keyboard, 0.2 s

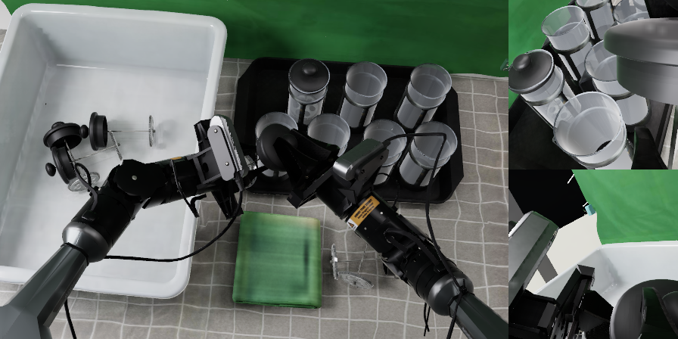R 50 737 380, -69 -3 72, 65 41 64, 26. L 1 797 381, 74 50 44, 33 29 -90, 24. Camera 1014, 0 91 42, 100 0 0

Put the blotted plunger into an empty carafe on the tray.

R> f1 x26 L> z2
